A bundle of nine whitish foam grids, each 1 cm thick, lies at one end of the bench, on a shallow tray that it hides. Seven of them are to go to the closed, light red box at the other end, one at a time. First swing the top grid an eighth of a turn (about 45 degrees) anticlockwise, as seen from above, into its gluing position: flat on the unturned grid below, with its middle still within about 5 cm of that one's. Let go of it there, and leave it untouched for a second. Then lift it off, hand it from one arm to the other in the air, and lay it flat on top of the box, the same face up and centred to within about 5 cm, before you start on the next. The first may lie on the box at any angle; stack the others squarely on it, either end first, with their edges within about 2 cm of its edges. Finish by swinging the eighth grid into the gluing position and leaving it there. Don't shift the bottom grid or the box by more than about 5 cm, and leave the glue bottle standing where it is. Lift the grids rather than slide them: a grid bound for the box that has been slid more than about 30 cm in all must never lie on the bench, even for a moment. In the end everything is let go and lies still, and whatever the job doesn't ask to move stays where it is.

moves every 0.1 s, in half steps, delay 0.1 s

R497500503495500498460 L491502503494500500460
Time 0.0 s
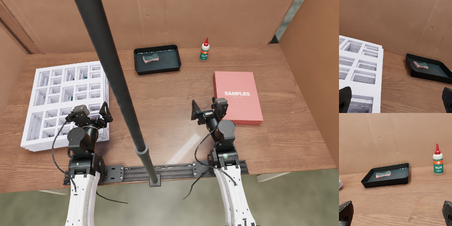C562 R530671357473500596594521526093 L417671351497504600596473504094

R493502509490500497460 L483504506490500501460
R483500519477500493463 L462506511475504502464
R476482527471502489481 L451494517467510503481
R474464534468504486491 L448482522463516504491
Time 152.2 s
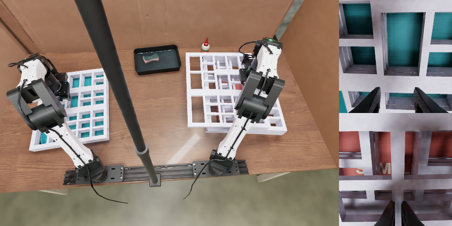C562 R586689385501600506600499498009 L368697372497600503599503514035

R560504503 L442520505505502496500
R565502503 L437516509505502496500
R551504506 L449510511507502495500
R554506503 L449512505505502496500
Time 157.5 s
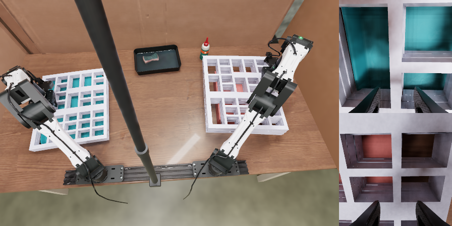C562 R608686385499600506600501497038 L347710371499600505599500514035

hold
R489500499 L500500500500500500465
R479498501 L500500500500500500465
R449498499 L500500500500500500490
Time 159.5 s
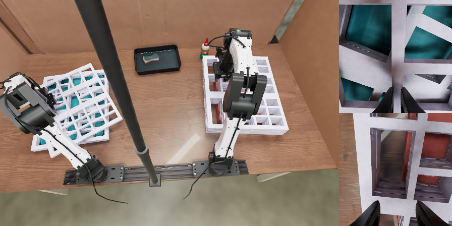C562 R552682389497600504600503506038 L352709361501600504583497556009

R415474493505504496500 L516482467501440510493
R416472497507504495500 L510490473501452508493
R418470501509504495500 L507496478499462509493
R417472505509502495500 L502498487499476509493
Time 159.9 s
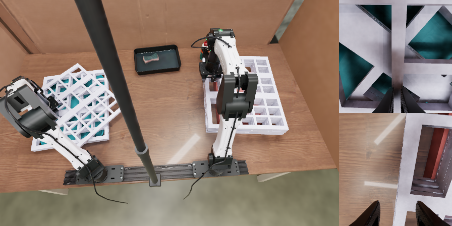C562 R535681388497600502600502507038 L355710356498600504565498576009

R417478505507502495500 L502500487498484507493
R417486505505504496500 L503498490498490505493
R418498507502504495500 L504498492497494503493
R417502505 L502498493497494503533
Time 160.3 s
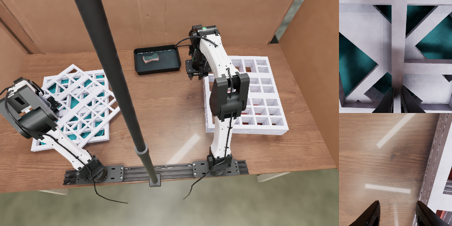C562 R521678389497600505600502509038 L355710356497600504561499579009

R422502506502502495500 L502498493497494503533
R447498506 L501496496498496505520
R457498504503504497500 L499492496
R461498505502504495500 L499494496
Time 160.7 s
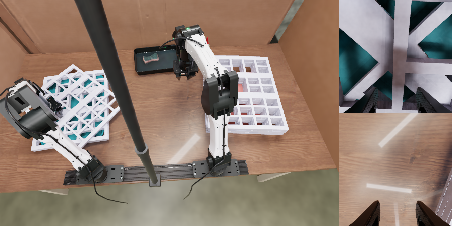C562 R510678389498600505600502509038 L356711355497600503559499581040

R457500504 L496492495
R461500503 L496492495
R473500503 L496492495
R480498505 L497492497
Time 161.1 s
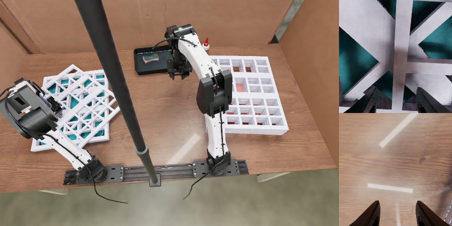C562 R504678389498600504600502509038 L356711355497600503559500581040

R482498504 L497494499
R480500503 L498494501
R484502501 L499496504
R490500501 L502498512
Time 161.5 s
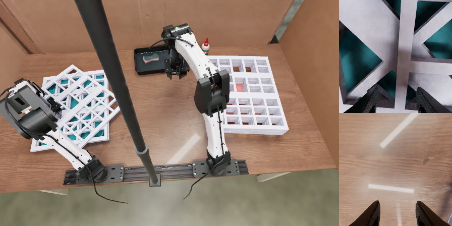C562 R501678390498600505600502508038 L355711354495600501559502581040

R494500502 L504498518
R496500501 L502498518
L502498518
L502498518
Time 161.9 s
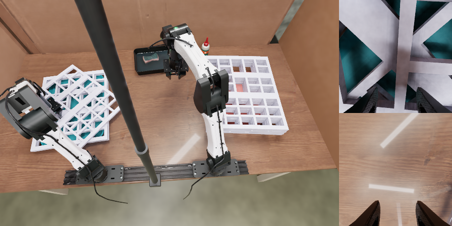C562 R501678390498600505600501508038 L355711354494600501559503581040

L501498516
L501498516
L500498517
L498500513
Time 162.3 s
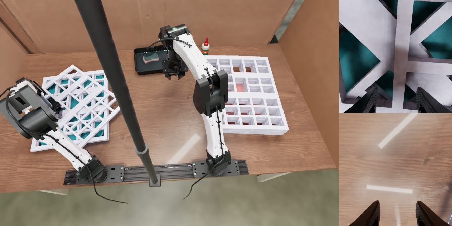C562 R501678390500600505600500508038 L355711354494600501559503581040

L499502509
L501506502
L501506502
L500506500
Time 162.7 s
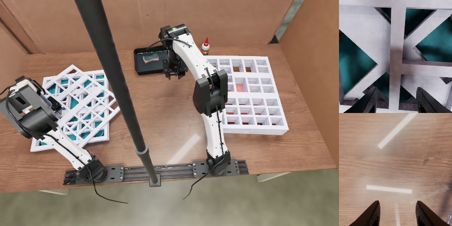C562 R501679390500600505600499508038 L355710356493600502559502581040

hold
hold
hold
hold
L499500498500500500460
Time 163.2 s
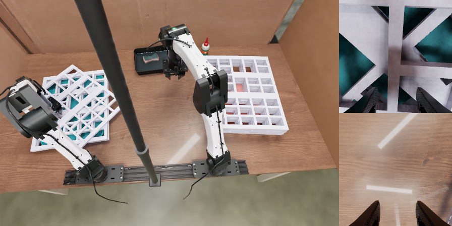C562 R501678390500600506600499508038 L355711356494600502559502581040

L500500500500500500460
L500500500500500500487
L497500499500500500493
L497500499500500500493
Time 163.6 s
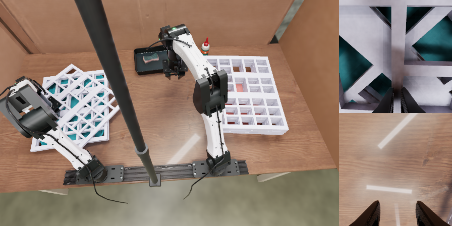C562 R501678390500600506600499508038 L356711356495600503559501581009

L499500498500500500493
L500486500
L500472500
L508462504501502502493
L515456507501506502493
L541456513503512503493
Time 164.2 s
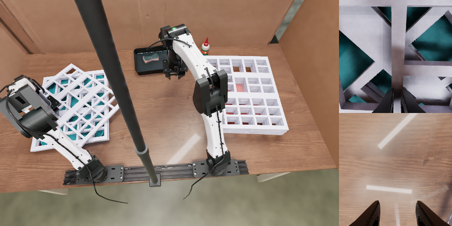C562 R501678390500600506600499508038 L356709356497600501559501581009

L562454527506518504493
L580454530506522504493
L588464521503520503493
L591472511501518502493
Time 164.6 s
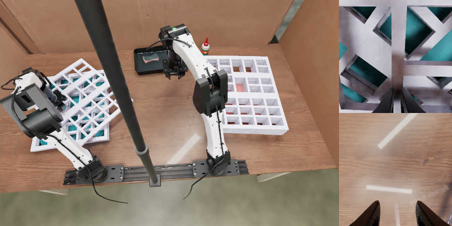C562 R501678390500600506600499508038 L367703363495600504569500572009

L591476507500518500493
L589472505500518500493
L587468506500518500493
L559476499500512500493
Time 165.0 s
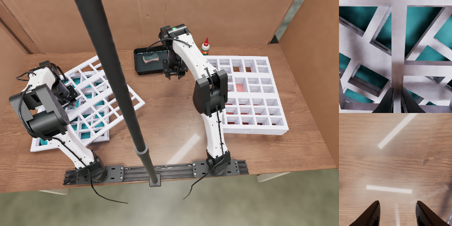C562 R501678390500600506600499508038 L381700367496600504577500563009

L559476501501512502493
L567472504501512502493
L554472503501510502493
L555466506503512503493
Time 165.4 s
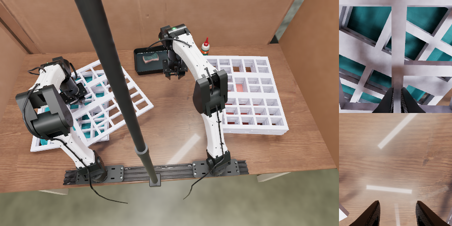C562 R501678390500600506600499508038 L391698368497600503582501557009

L560460513505512502493
L545460514508510504493
L551456520510512503493
L560454520510514503493
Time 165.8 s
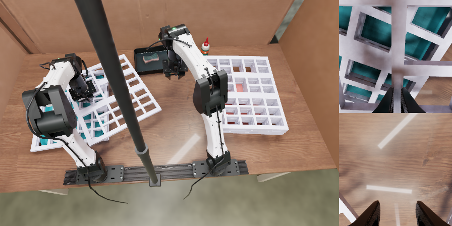C562 R501678390500600506600499508038 L400696370498600501586501551009

L548460515510510503493
L553460518508512504493
L558458516507512502493
L546464516507510502493
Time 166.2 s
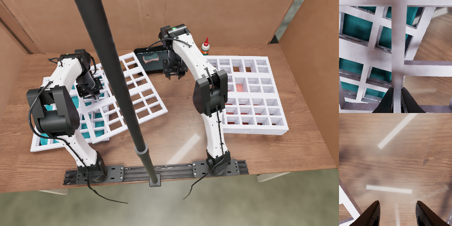C562 R501678390500600506600499508038 L409693373498600502590501543009

L552472516505512502493
L560474515503514501493
L576476523503518501493
L580482523501520502493
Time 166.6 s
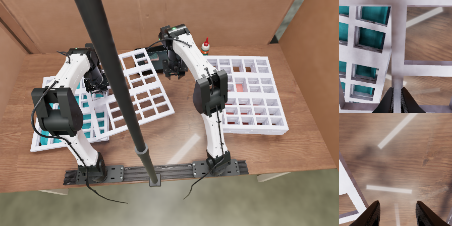C562 R501678390500600506600499508038 L419688377498600505594500535009

L579490521501518502493
L577492522501518502493
L574494519501518502493
L567496517501516502493
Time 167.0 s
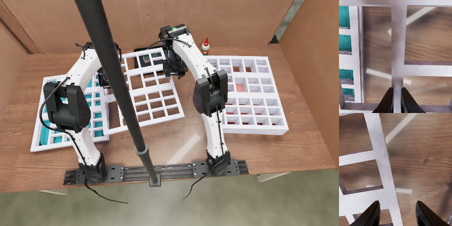C562 R501678390500600506600499508038 L434686381499600506597499523009

L549496513499512503493
L540496512499508503493
L533496510501508502493
L532498508501508502493
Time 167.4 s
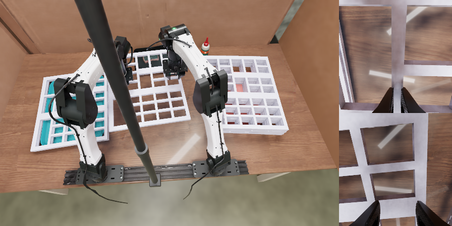C562 R501678390500600506600499508038 L444686384500600506599499514009

L527498505501506502493
L522498503501506502493
L518498502
L518496502501504502493
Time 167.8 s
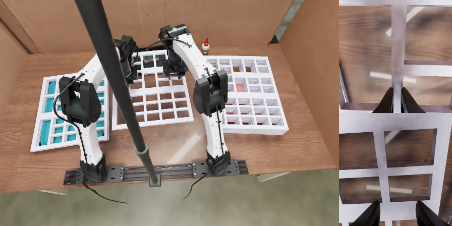C562 R501678390500600506600499508038 L447686385500600506599499511009

L518496502499504503493
L518498502499504503493
L513498502
L506498500
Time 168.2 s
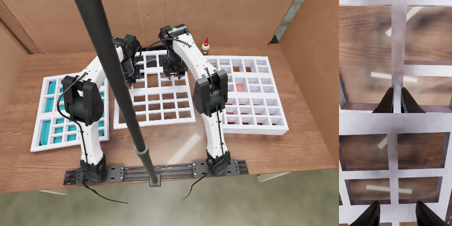C562 R501678390500600506600499508039 L451686386500600506600499508009

L501496497
L501496497
L501498496
hold
hold
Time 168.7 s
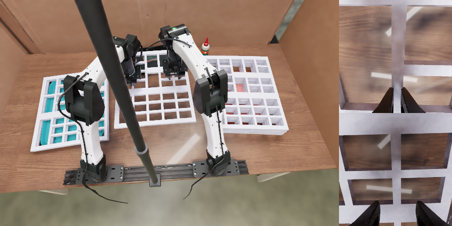C562 R501678390500600506600499508039 L451686386500600506600500508009

hold
hold
hold
hold
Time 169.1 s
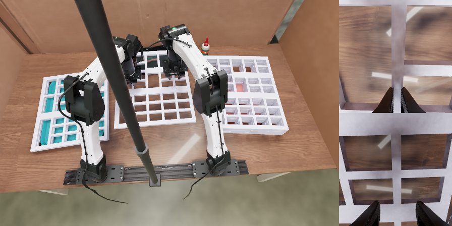C562 R501678390500600506600499508039 L451686386499600506600500508009

R502512499
R502522499
R505530496
R506522494
R504514494
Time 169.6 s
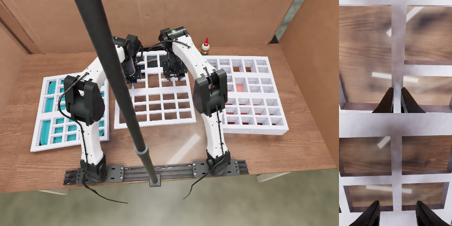C562 R501683390501600504600499508039 L451686386499600506600500508009

R505510496
R505512496
R504510494
R504508494
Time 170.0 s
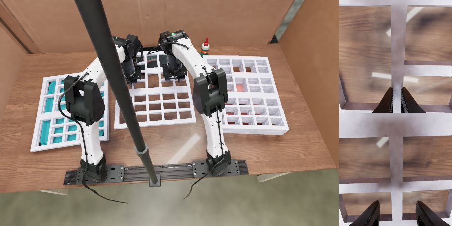C562 R501686390501600504600498508039 L451686386499600506600500508009

R504502494
R504496494
R505490496
R505488496
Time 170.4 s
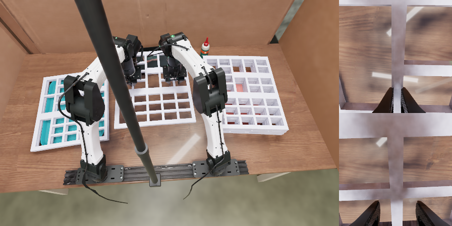C562 R501688390502600503600498508039 L451686386499600506600500508009

R505486496
R505486496
R503486497
R504486499
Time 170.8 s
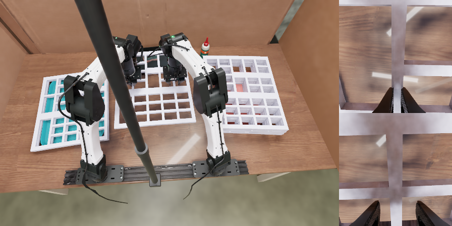C562 R501688389501600503600498508039 L451686386499600506600500508009

R502492499
hold
hold
hold
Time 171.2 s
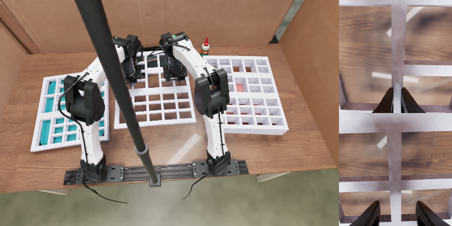C562 R501686389501600505600499508039 L451686386499600506600500508009

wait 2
R501502502500498500462
R501502502500498500462
R502502499500498500487
R502502499499500498492
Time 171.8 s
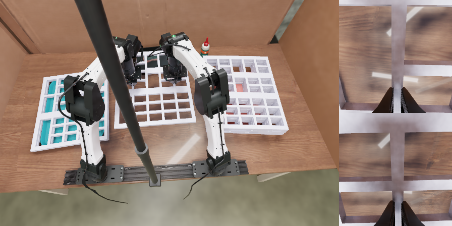C562 R501686389500600505600500509009 L451686386499600506600501508009

R502502499499500498492
R503502501499500498492
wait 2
L500500500500502500527
L500500500500502500527
L500500500500500500518
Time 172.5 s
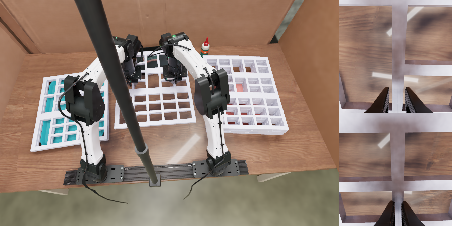C562 R501686389500600505600499509009 L451686386499600506600501508034

hold
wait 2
L500484500
L500468500
L503452508
